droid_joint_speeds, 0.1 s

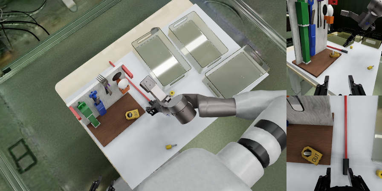R joints -1 53 -43 -119 81 32 -51, 330 -199 74, 46 10 -88, 9 -99 -6, 36. L joints 42 42 15 -95 -29 -38 -39, 206 133 132, 51 -86 -8, -85 -51 13, 43. Camera 109 34 1206, 23 -20 -95, -64 -77 0

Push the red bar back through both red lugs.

[0.21, -0.08, 0.05, 0.25, 0.26, 0.34, -0.10, 0.49, 0.00, 0.00, 0.00, 0.00, 0.00, 0.00, 0.00, 0.38]
